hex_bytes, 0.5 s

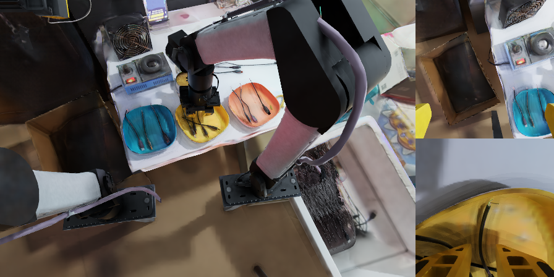R 13 531 316, 1 100 -1, 99 0 10, 19. L -281 245 321, -7 88 47, 99 1 14, 94. Camera 552, 7 91 40, 100 -7 0

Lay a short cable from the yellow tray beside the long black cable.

7FC7FC86F800800800C9B800800800800800800000
